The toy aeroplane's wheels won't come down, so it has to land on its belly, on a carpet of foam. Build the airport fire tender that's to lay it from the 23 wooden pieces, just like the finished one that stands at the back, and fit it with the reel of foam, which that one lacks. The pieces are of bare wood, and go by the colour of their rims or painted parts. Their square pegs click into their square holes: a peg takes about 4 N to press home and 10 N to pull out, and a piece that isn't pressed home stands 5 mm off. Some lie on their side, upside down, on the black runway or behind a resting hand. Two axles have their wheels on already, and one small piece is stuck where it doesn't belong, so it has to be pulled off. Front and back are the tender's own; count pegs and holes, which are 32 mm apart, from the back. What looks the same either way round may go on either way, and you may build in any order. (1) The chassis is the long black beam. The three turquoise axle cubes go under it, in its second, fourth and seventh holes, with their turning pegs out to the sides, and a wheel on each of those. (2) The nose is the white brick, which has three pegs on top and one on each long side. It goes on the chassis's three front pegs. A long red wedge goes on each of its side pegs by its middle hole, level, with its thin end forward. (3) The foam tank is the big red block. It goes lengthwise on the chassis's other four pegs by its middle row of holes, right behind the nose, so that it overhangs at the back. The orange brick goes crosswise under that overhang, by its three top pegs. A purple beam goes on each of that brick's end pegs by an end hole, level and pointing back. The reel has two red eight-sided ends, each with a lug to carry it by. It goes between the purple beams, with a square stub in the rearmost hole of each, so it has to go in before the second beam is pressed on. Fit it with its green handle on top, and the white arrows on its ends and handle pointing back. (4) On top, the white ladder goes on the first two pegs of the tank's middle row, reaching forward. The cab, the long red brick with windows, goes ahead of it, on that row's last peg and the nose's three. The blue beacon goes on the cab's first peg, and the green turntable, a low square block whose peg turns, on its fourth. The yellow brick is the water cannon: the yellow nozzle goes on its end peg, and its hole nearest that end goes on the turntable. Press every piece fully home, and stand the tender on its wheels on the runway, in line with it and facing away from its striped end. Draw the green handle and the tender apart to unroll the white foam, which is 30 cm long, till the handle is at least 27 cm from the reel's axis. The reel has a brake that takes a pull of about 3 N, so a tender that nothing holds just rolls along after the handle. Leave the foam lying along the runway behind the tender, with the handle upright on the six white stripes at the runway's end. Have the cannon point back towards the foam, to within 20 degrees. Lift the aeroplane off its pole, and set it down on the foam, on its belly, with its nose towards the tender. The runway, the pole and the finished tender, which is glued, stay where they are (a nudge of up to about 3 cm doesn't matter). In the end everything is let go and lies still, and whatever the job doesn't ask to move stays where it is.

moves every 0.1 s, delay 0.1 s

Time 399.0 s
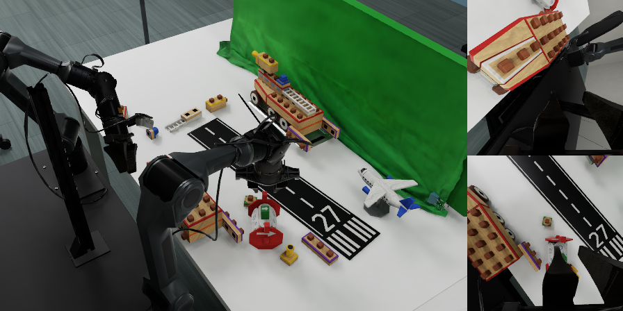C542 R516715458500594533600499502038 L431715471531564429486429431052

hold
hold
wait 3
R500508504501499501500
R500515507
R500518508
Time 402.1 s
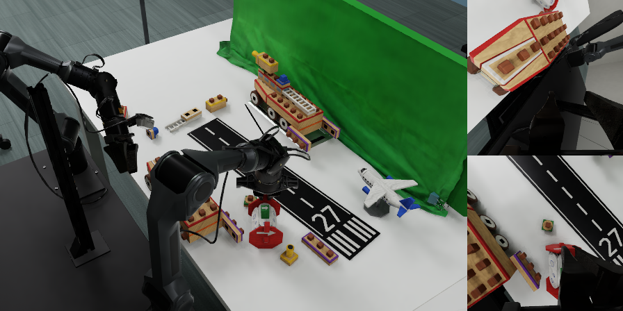C542 R516725463499594534600501501012 L432715471531564430484431430061

R502433495506515500490 L544478494516520475523
R498420489508523500490 L554485488520524469524
R495417483509527501490 L558493484521526467514
R483433469507535503490 L559512480523527466506
R472450459504540505490 L558526478523528466500
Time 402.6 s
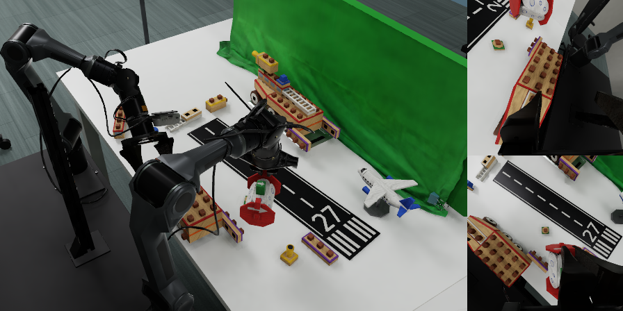C542 R515700460507591540597503476012 L452711467533569436443460428099

R466478452501543506490 L547530481521524472500
R463501449499544506490 L536527485517519477500
R468526453497540504490 L521512490509510486500
R473541458497537502490 L511502494504505492500
R480557475495523500490 L506495496501502496500
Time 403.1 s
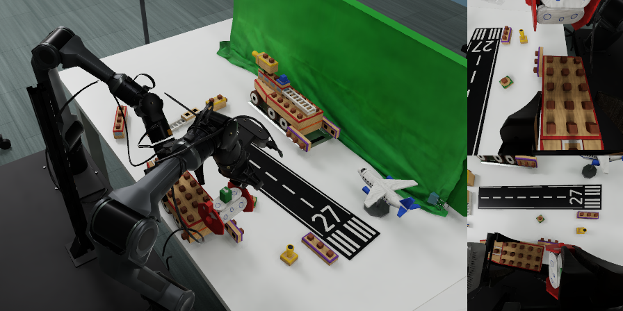C542 R500697441523593529567507426012 L466724462538573443418498443099

R485565490494510500490 L504494496
R492556503496502499490 L503494496
R497545510 L503494496
R501532511 L502496497
R502525509 L501498499
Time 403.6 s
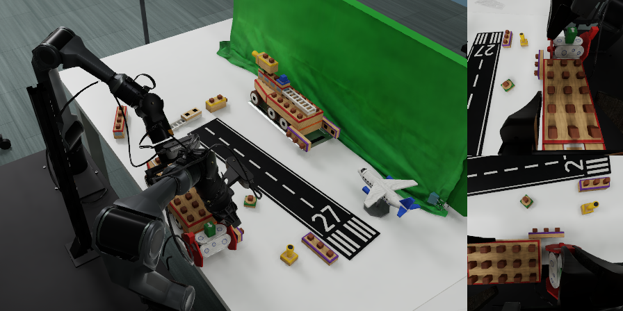C542 R494721437525595518556501417012 L467723461539573443418499443099

R502515505
R502507503
R503502502
R502500501
R502500500
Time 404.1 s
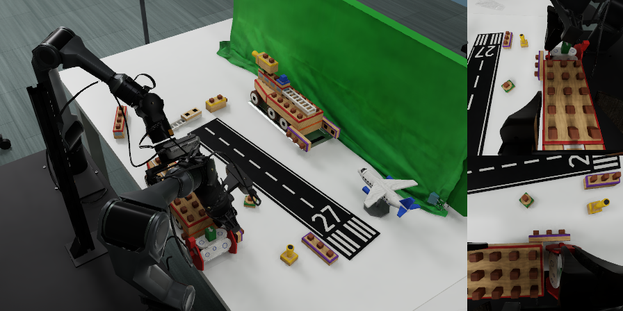C542 R494726439526595519556501417012 L468723461539573443417500444099

R502500500
hold
hold
hold
hold
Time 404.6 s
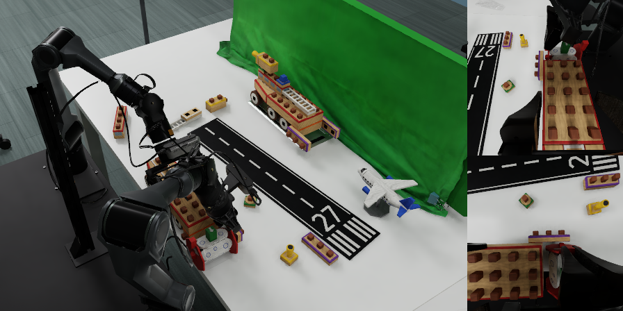C542 R495726439527595519556501417012 L468723461539573443417500444099

L501500499
L501501498
L501501498
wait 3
L503507495
L506512491499500501500
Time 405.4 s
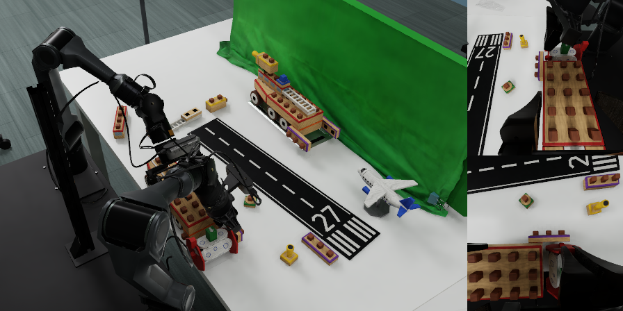C542 R495726439527595519556501417012 L468723460539573443417500444099

L505510492
L506508492
L505507493
L505507493
L504505495
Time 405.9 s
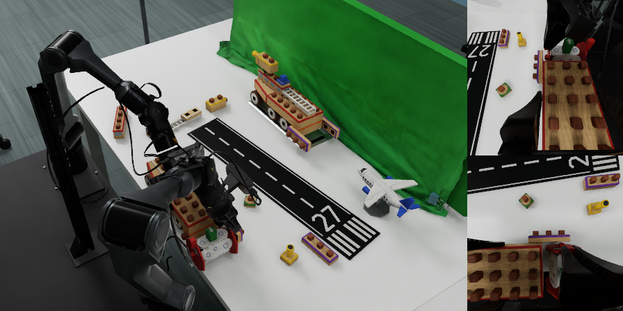C542 R495726439527595519556501417012 L470727457538573443417499444099

L504504495
L504504495
L504505494
L503505494
L503504495
